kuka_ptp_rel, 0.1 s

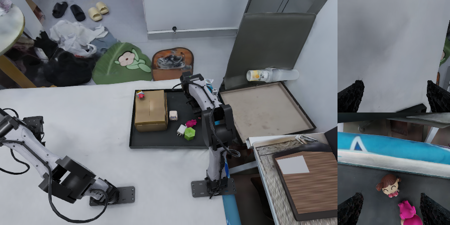R joints 11 113 91 -72 23 98, 362 -226 87, 0 -39 -92, -100 -5 2, 72. L joints 52 86 88 -68 12 -46, 238 476 227, 40 18 -90, 91 4 42, 78. Camera -111 -38 959, 48 -2 -88, -8 -100 -2

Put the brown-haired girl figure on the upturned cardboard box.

R: PTP_REL {A1 -1.13, A2 0.38, A3 -1.19, A4 2.05, A5 -2.55, A6 -1.22}
R: GRIP(67.1)
L: GRIP(77.9)
